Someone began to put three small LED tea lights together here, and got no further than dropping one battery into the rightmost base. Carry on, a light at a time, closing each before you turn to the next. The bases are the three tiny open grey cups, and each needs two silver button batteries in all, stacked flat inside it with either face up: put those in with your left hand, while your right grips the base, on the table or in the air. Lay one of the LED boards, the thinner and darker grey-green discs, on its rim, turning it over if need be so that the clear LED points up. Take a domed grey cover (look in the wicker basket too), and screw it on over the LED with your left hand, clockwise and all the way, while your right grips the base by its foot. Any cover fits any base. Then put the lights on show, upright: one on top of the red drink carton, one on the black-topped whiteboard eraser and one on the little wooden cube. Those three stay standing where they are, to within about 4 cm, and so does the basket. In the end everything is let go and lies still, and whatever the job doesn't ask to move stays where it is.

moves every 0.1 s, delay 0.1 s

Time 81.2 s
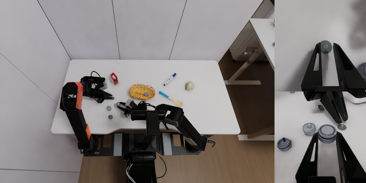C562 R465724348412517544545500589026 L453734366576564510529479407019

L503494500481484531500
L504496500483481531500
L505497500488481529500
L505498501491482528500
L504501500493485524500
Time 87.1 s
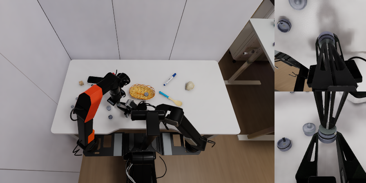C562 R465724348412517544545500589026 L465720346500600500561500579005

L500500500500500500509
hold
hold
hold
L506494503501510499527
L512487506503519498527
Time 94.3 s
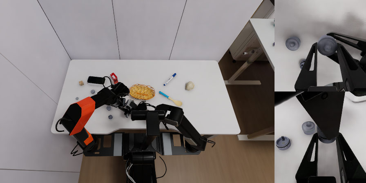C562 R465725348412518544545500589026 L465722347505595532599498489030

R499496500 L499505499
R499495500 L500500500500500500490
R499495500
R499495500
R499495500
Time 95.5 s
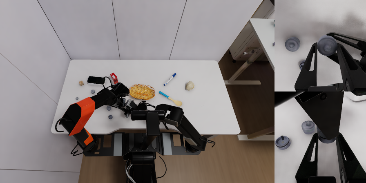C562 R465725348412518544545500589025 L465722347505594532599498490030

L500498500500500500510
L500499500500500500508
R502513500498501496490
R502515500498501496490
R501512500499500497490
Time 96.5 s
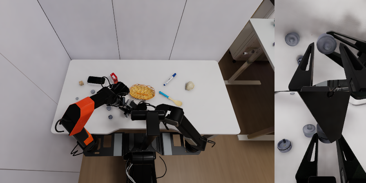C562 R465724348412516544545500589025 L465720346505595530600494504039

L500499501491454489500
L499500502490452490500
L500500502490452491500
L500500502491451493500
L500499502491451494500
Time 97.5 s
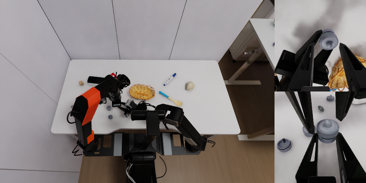C562 R465724348412516544545500589025 L466718345500600505480495598039

L500500501495474500500
L500500502497486500500
L500501501499496500500
hold
hold
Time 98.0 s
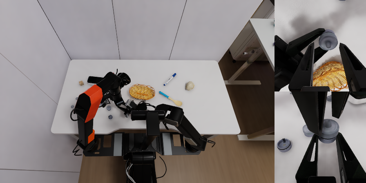C562 R465724348412516544545500589025 L466718346499600499452500588039

hold
L500503502
L499507503
L498507502
L498506501
L499503500500500500461
L500502500500500500461
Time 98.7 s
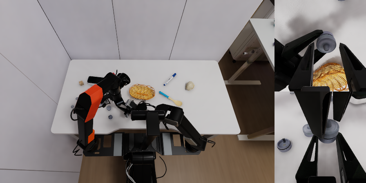C562 R465724348412516544545500589025 L466720347499600500451500587034

L499501501500500500471
L499500501500500500471
L499500500500500500471
L499502500
L499505500
L499505500500523500490
R500497500 L499503500500547500490
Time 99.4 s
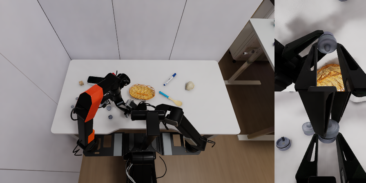C562 R465725348412517544545500589026 L466722347500600499458500591030

R500496500 L499502500500554500490
R500496500 L499502501501554500490
R500497500 L499502501501554500490
R500497500 L499501501501553500490
R499497500 L498500501501553501490
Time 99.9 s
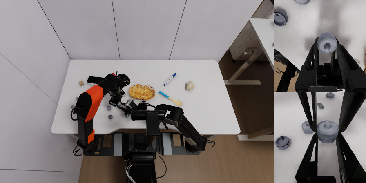C562 R465726348412518544545500589026 L466723346501600500552500585030

R499497500 L498500501501554501490
R499497500 L498500501501555501490
R499497499 L499501501500556501490
R499498499 L499501501500555501490
R499498499 L499501501500555501490
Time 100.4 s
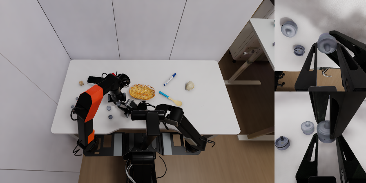C562 R465725348412517545546500589025 L465722347502600500600498501030

R499499498 L499502500500555501490
R499499498 L499502500500556501490
L500502500500555500490
L500501500500555500490
L501501499500540500490
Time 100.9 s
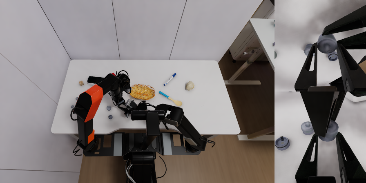C562 R465725348412517545545500589026 L464722348501600499554499416030

L502501499499523500490
L502501499499511500490
L502501499500504500490
L502502499
L503501500
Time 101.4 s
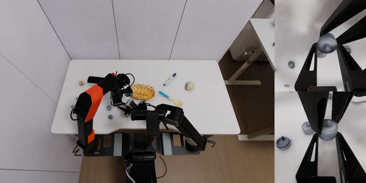C562 R465725348412517544545500589025 L464722348500600499527499404030

L503501500
L503501500
L503501500
L502501500
L502501500
L502501500
R499499500500500500520 L502499500
R499499500500500500520 L502496500
R511499495500500500517 L501497499
R524500493 L499499498
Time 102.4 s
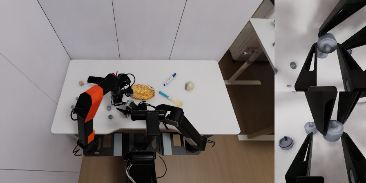C562 R465724347411517543544500590043 L465722348501600500525500403030

R531503489498502497500 L490502508
R532504489497502495500 L481504518
R528513492496502493500 L471507530499496501490
R523518494496502492500 L465509537499496501490
R515518498497502493500 L462510542500495501490
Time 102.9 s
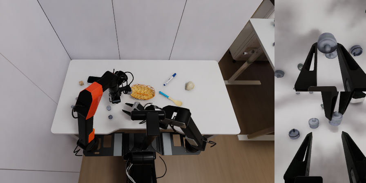C562 R475720341411516543543500590044 L460724355501600499522498402030

R509515501497502494500 L462510542500496501490
R506516503497502495500 L461511543499496501490
R506516503498502495500 L460513544499495502490
R506516503498502495500 L469515530498495502490
R506516503497502495500 L479515517498496502490
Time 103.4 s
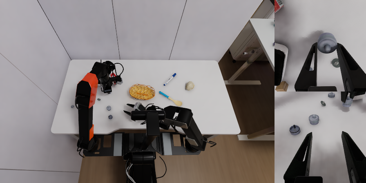C562 R477720340411517543544500590044 L445729375502600500523500403030

R504513503498502496500 L488513505499498501490
R503508502 L492512502
R502505501 L492507498499497501490
R501502501 L493501498499497501490
L494499498499497501490
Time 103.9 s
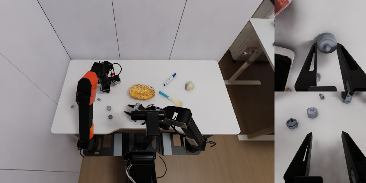C562 R478724341413521544545500590044 L443735378502600500524499403030

L493499498499497501490
L493499498499497501490
L493499498499498501490
L495500498
L497500498
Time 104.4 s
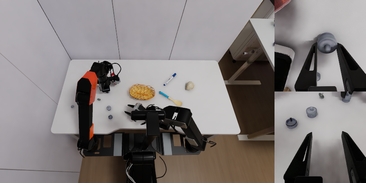C562 R478724341413522544545500589044 L442735379502600500525499403030

L498499498
L498499499
hold
hold
hold
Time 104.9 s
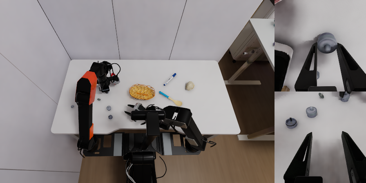C562 R478724341413522544545500589044 L441735378501600499526499403030

hold
R492500504500500502500 L501500500500500500514
R483499508501500503500 L501500500500500500512
R480499510502499504500 L501490500500500500510
R482498509502499503500 L501481499
R490499505 L506480479501488500500
R496498501 L511484458501477500500
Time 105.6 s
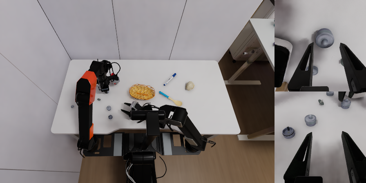C562 R472724344412517544545500589044 L441731376501600498530498405040

L516487436501472500500
L519488431503470500500
L517493430503472500500
L516496435503474499500
L513499447503479499500
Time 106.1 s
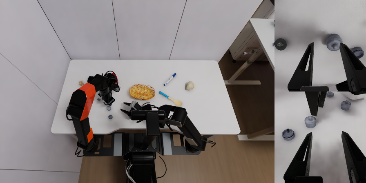C562 R471724344412517544545500589044 L448729348500600497576498435040

L511501456502483499500
L508502469502488499500
L506502476501492499500
L504501488501497499500
L502500495
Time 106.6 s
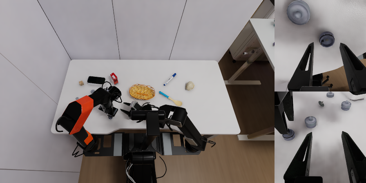C562 R471723344412517544545500590044 L452731331500600499590499457040

hold
hold
hold
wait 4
L499507499
L498514498
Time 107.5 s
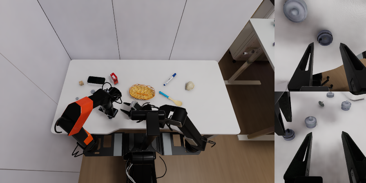C562 R471723344412517544545500590044 L452731330501600500590499456040

L497516497
L498515498
L499511499
L499508499
L499504500499499500478
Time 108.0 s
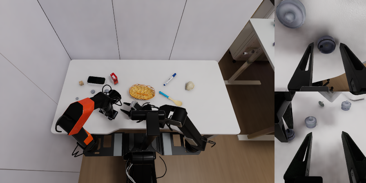C562 R471723344412517544545500590044 L452736330501600500590499456040

L499502500499499500478
L499502500499500501486
L500502500500500501492
L500502500500500501492
L499501500499499500493
L502493509
L505485518
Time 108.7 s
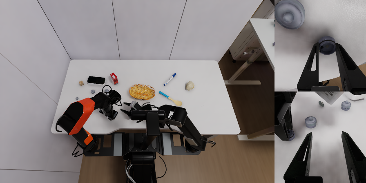C562 R471723344412517544545500590044 L452737330501600499590499456026

L513474531
L519467539
R499500501 L524474535
R498500501 L527484526
R498500501 L523492515
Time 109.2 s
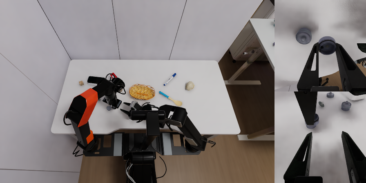C562 R471723344412517544545500590044 L459725343502600500590498457026

L521495510
L512498505
L506499502
hold
L501498499
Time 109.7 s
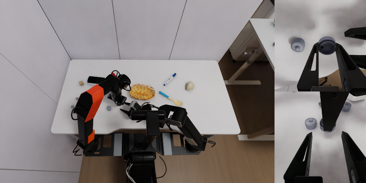C562 R471723345412517544544500590044 L465724347501600499590499457026

L501498499
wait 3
R494502504
R488503508
R486504510
R488503509
R493501507
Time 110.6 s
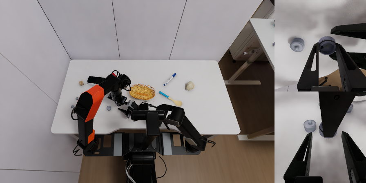C562 R466725347412517544544500590044 L465724347501600499590499457026

R496500504
R499500503500501501460
R500500502500501501460
R500500501500500500469
R501500501500500500475
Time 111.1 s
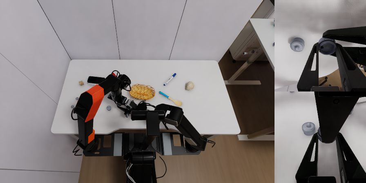C562 R465725348412517544544500590025 L465724347501600499590499457026

R501499501500501500475
R501499501500501500475
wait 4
L500500500501501500514
L500500500501501500512
L500500500500500500508
hold
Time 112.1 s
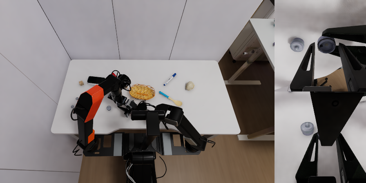C562 R465725349412517545545500589025 L465723347501600500590499456037

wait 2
L498493500500499501500
L496486501500497501500
L473491508501479500494
L450499514501462500494
L432506517500452500500
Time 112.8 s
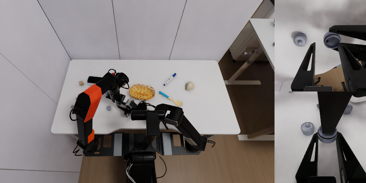C562 R465725348412517544545500589025 L461721348503600499596497473034

L424509519501450503500
R503504499 L406513525501445510500
L423513516499447501500
L428513517500449500500
L427514517500448500500
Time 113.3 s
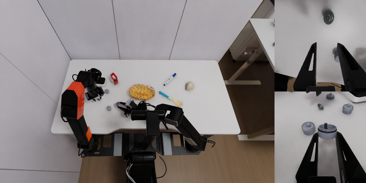C562 R465725348412517544545500589025 L428725356501600501583498556032

L431515515499451500500
L435515514498455500500
L445512513499462500500
L453512511499469500500
L467509508499478500500
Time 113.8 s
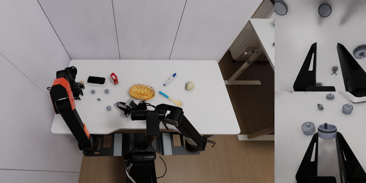C562 R465725348412517544545500589025 L399730362501600502521498598032

L475508506499484500500
L486505503499491500500
L494503501499497500500
L498501500
hold
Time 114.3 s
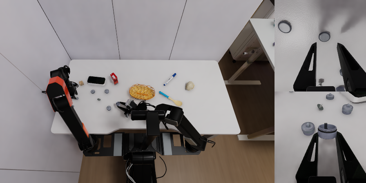C562 R465725348412517544545500589025 L392732364501600501502498600032

hold
hold
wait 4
L507493498499508499510
L515486496499517497510
L533480494501530494507
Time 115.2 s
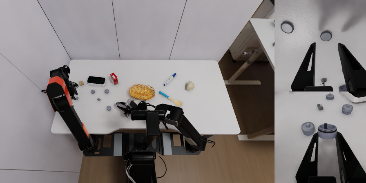C562 R465725348412517544545500589025 L392731363502600499509501600037

L549477491502539491500
L563478487503545490500
L569481485504548490500
L571484483505549489500
L570485483506549488500
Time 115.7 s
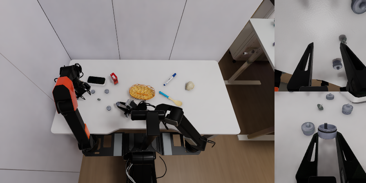C562 R465725348412517544545500589025 L417723359516599496573491568041

L570485482507549487500
L570485482507549487500
L567486482507545488500
L566487484507541488500
L553492486507535489500
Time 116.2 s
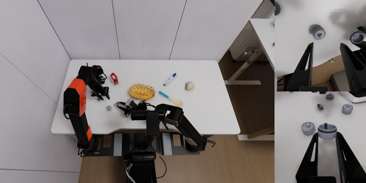C562 R465725348412517544545500589025 L449717351531594487594468493041

L541496489506529491500
L524503493503516495500
L513507497501506498500
L506506498
L503503498
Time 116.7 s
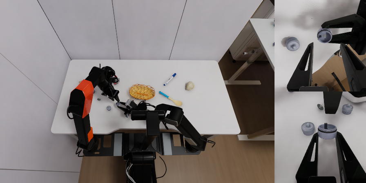C562 R465725348412517544545500589025 L463717349536592483583461461041

L502501498
L502501498
L502501499
L502500499
hold
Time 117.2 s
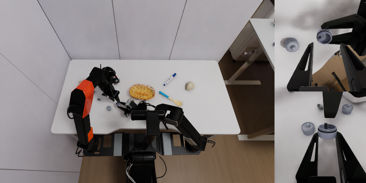C562 R465725348412517544545500589025 L463717348536592483583461461041

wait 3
L501507499
L502514498
L503515497
L503513497
L503509498
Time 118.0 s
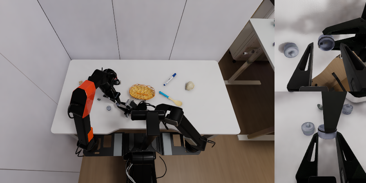C562 R465725348412517544545500589025 L464722348536592483583460461041

L502506498
L501502499500501500477
L500500499500501500477
L500499500500500500486
L500499500500500499492
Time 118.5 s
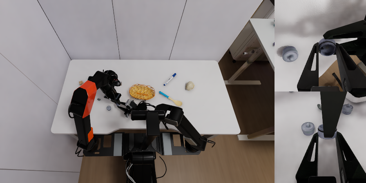C562 R465725348412517544545500589025 L465724347535592483583460460026

L500499499500500499493
L500499500500500499493
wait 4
R499500500500500500520
R499500500500500500520
R500500499500499500517
hold
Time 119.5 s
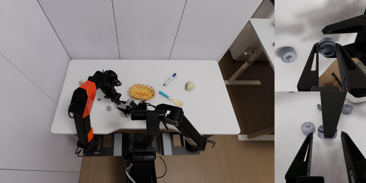C562 R465725348412517544545500589043 L466724347537591482582459461026

hold
hold
hold
R503499498 L500500500502500505490
R505498496 L500500499504500509490
